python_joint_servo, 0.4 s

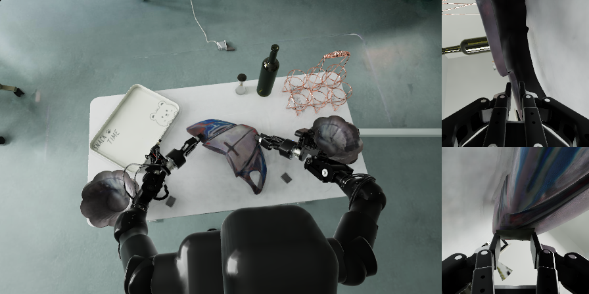R joints 42 -25 10 53 -73 1 30, 462 -137 67, 58 71 -40, -34 66 67, 38. L joints -28 10 -45 -39 70 -26 -35, 477 119 76, 67 -72 -19, -3 22 -97, 14. Camera 74 49 1166, 31 -1 -95, -8 -100 -1
right.servo_j([0.725, -0.443, 0.177, 0.932, -1.272, 0.020, 0.521])
right.gripper.move(0.038)
left.servo_j([-0.489, 0.183, -0.787, -0.682, 1.222, -0.454, -0.604])
left.gripper.move(0.014)

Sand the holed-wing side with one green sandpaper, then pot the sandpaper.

right.servo_j([0.734, -0.466, 0.166, 0.998, -1.314, -0.016, 0.496])
right.gripper.move(0.000)
left.servo_j([-0.484, 0.189, -0.776, -0.691, 1.230, -0.449, -0.581])
left.gripper.move(0.000)
